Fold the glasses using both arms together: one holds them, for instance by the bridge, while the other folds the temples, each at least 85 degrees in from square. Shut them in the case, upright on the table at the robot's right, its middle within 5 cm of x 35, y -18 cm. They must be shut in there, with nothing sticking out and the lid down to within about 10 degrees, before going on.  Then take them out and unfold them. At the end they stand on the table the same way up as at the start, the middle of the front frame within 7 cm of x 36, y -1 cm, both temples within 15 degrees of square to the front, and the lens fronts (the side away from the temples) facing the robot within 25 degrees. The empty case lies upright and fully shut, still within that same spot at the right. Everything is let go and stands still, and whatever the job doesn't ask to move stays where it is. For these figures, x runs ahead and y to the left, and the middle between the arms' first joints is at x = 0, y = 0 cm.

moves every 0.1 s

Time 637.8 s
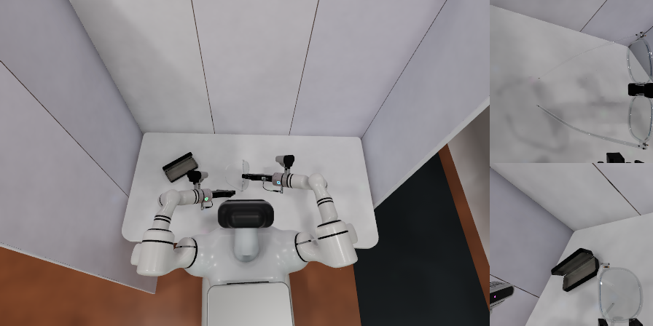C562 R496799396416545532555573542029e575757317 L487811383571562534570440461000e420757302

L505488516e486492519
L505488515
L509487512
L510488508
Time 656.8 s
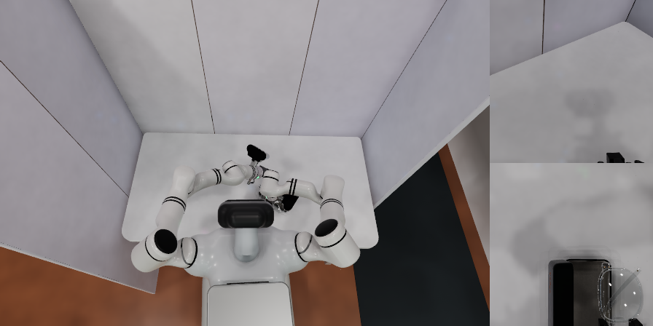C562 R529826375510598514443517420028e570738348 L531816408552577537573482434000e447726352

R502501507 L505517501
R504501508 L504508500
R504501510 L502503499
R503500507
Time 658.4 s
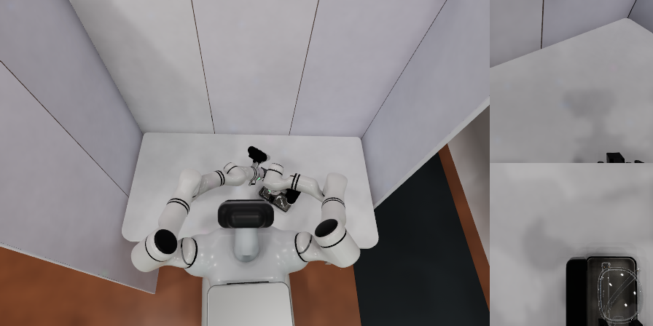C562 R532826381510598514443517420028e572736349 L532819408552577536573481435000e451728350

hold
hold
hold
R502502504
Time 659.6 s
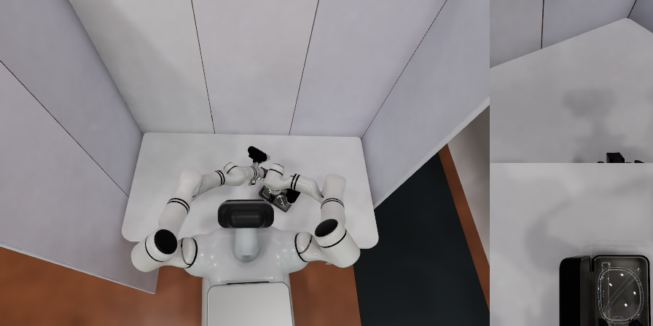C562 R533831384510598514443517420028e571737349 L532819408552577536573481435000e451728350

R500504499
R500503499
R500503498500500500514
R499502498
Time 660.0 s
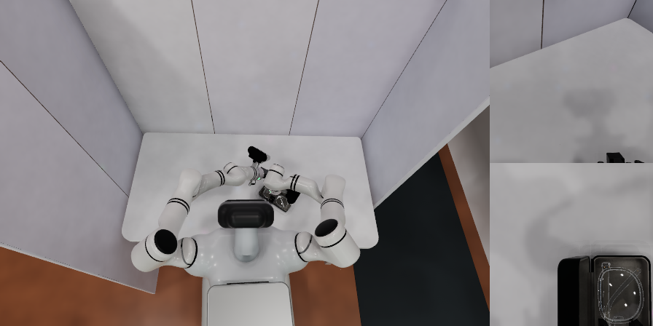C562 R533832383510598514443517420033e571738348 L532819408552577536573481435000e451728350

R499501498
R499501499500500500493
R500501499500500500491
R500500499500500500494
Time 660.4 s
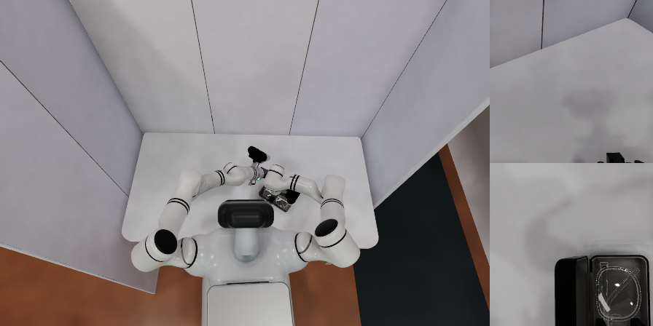C562 R533832383510599514443517420032e571738348 L532819408552577536573481435000e451728350

hold
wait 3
R500496499
R499491498
R499486499
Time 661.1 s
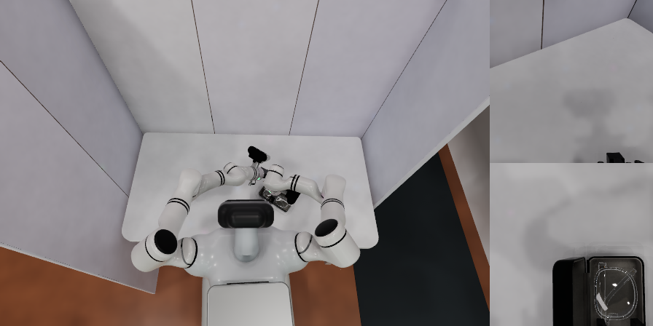C562 R533830382510599514443517420032e571737349 L532819408552577536573481435000e451728350

R498482499
R499478496
R500475493
R501473487
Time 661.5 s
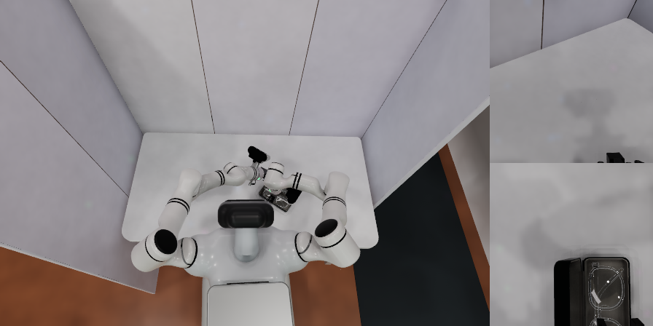C562 R532821379509599514443517420032e573735350 L532819408552577536573481435000e451728350

R500472482
R500479484
R506486494500500503506 L497498496
R511488500501500507506 L494495493
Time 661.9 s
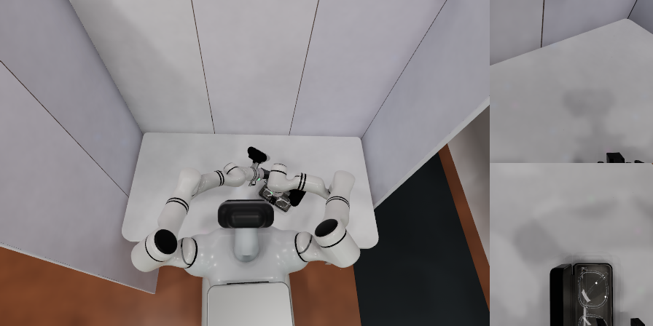C562 R533813374506599515443515419035e578733349 L532819407553577536574480436000e449727351

R516488501501500508511 L490495492
R514488500500500509508 L488496491
R514488500500501509512 L486498487
R514489500501501508508 L484500484
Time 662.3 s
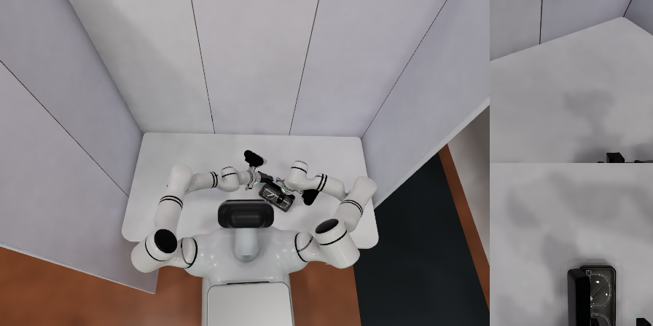C562 R538808374493599515442508419048e592730342 L528817401553577536573480435000e441725353

R514489500501500508512 L482505483
R514488500501500509508 L482509483
R513491500500501508511 L481504480
R511494500500501507508 L481497479
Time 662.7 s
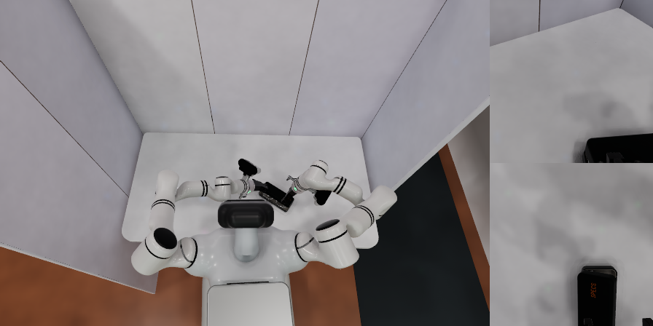C562 R543804374481597516442502419061e602728334 L521819392553577536573480434000e431730349

R505500501500501505505 L479492478
R503505502 L478492478e470514482
R500504501500500502500 L484495486e479511485
R498507501 L486500488
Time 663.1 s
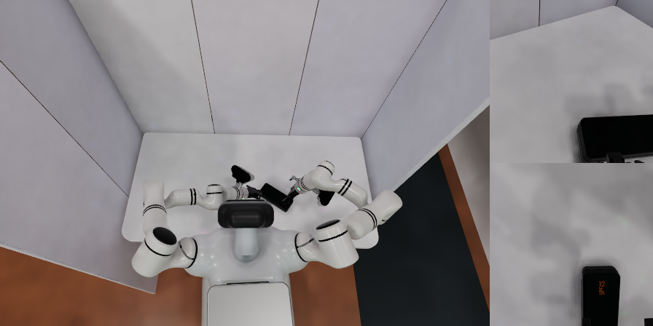C562 R544805374478596516441500419064e604728331 L515816383553577536573481434000e421735343

R498509502 L487501487
R497508502 L488502487
R497509503 L492502494
R497510503 L497501499
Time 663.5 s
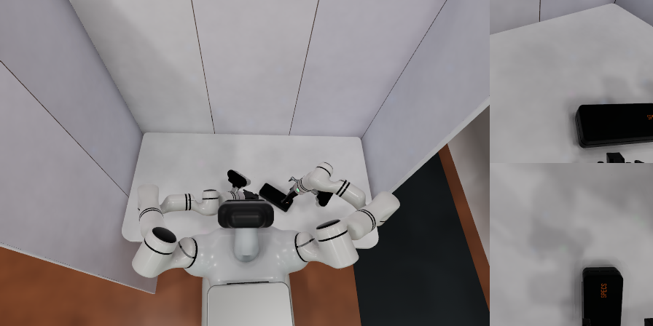C562 R543809375478596516441500419064e603730330 L512816379553577536573481435000e417736340

R497509502 L498500501
R498505502
R499504502
R499505502
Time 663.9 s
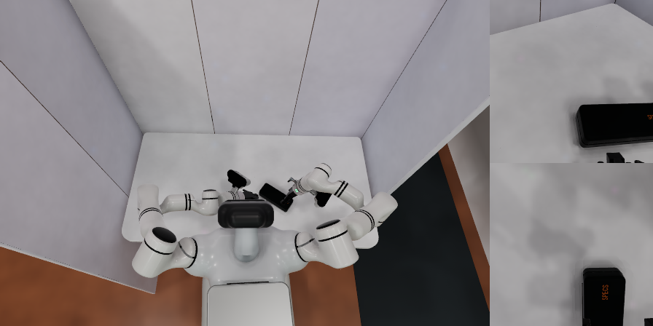C562 R542811376478596516441500419064e602731330 L511816379553577536573481435000e417736340

R498506502
R498506502
R498505502
R499503501
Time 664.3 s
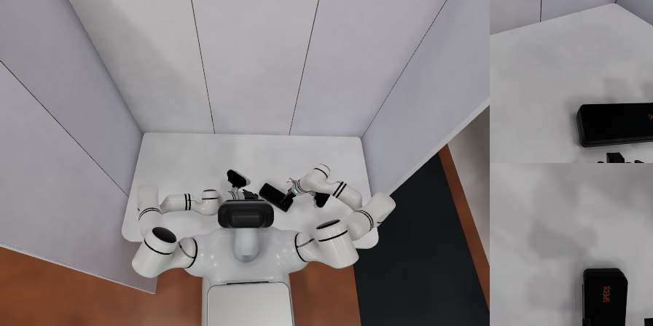C562 R542813376478596516441500419064e601732330 L511816379552577536573481435000e417736340

hold
hold
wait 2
R498512503
R496521504
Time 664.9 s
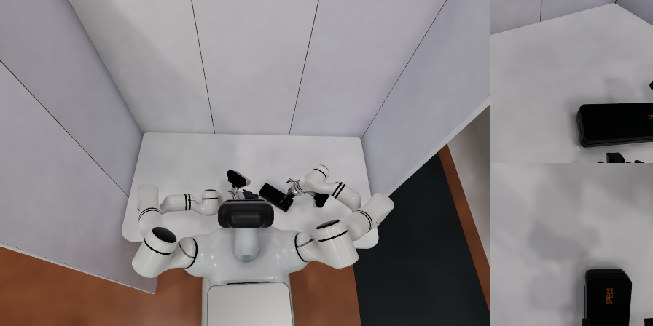C562 R542817377478596516441500419064e600734330 L511816379552577536573481435000e417736340

R495520503
R495516503
R497512502500499500500
R497509502
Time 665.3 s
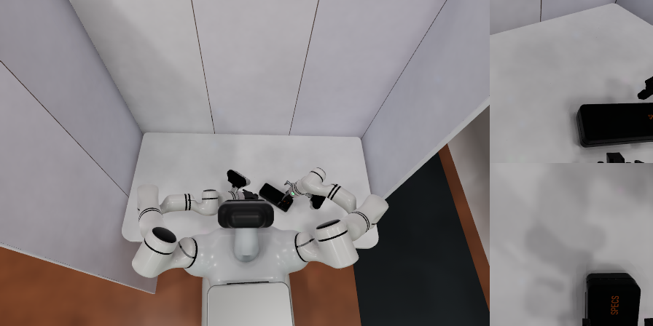C562 R540823377478596515442500419064e598737330 L511816379552577536573481435000e417736340

R497508502
R496507502
R498503501
R499503502
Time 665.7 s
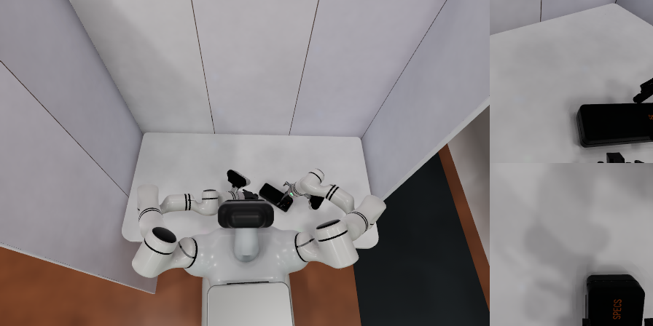C562 R540826378478596515442499419064e597738330 L511816379552577536573481435000e417736340

R498504502
R497505502
R497505502
R499503501501500500460
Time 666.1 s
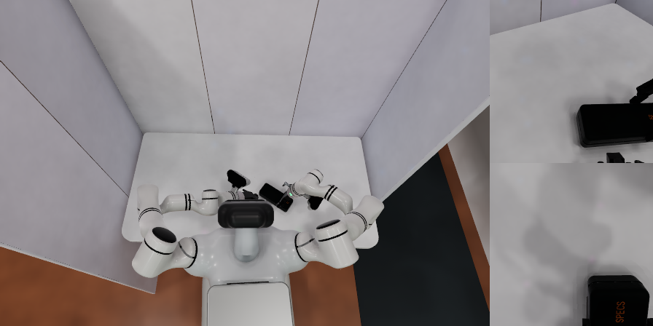C562 R539828378478596516442500419064e596739330 L511816379552577536573481435000e417736340

R499500501501500500460
R499500501500500500460
R499500501500500500460
R499500500500500500460
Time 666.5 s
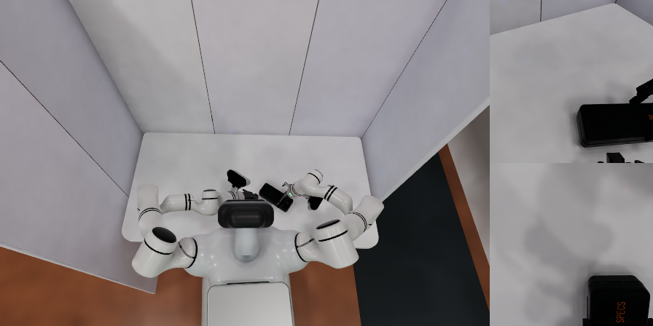C562 R539828378478596516442500419063e596739330 L511816379552577536573481435000e418737339

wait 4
R500498501495500504490 L512505497
R500495502491500508490 L524509494500499500500
R500494502488501509490 L527513494
R500494501487501510490 L522516500
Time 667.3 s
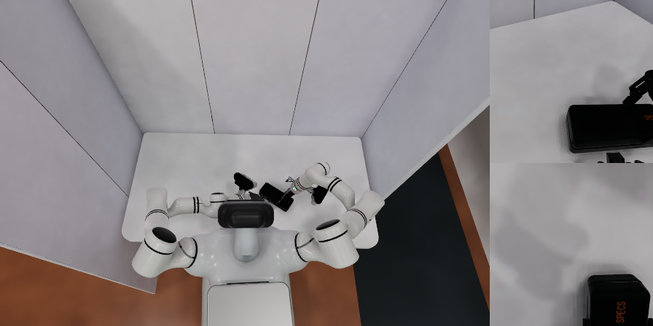C562 R540827379468595503443483419063e595736334 L518821379552577537574481436000e424741339

R500494501486500510490 L514516503
R499494501486501510490 L513512502
R497494501488501509490 L511511503
R497495501489500508490 L510511503
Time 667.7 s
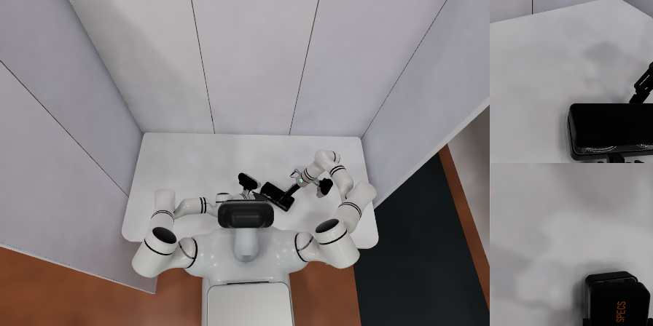C562 R541825380456589486446462425063e589734342 L522826381552577537575481436000e430743338

R496496500494499505490 L509510502
R495497499 L509508502
R497498499500500500514 L506504500
R497498500 L504501498
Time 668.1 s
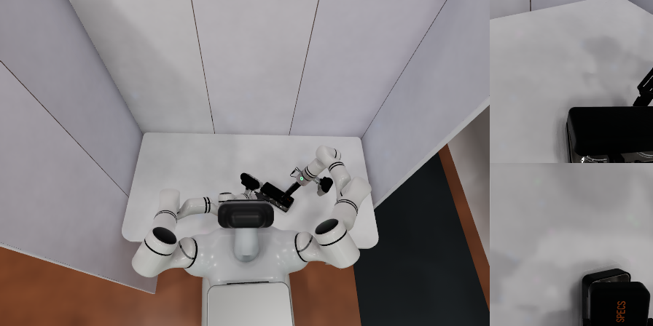C562 R540825380454587483447458426063e585733345 L524829383552577537574481436000e433743339

L502500498
L502500498
L502500498
L502500498
R502490505 L502500498
R505480508
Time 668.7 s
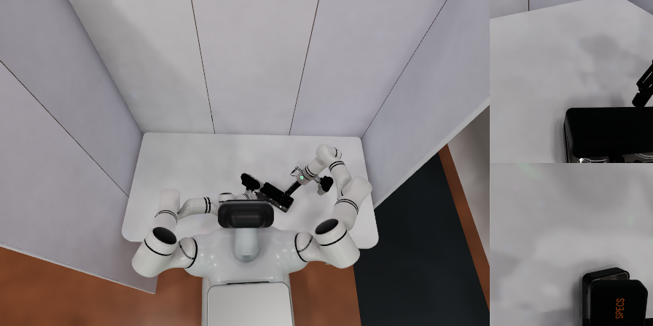C562 R541822381454587483447458426064e587732345 L525829382552577537574481436000e433743339

R503477496503500495476 L501499500
R500486490503500495476
R502490480505499492485 L500498501
R503490482506500490500 L500498501
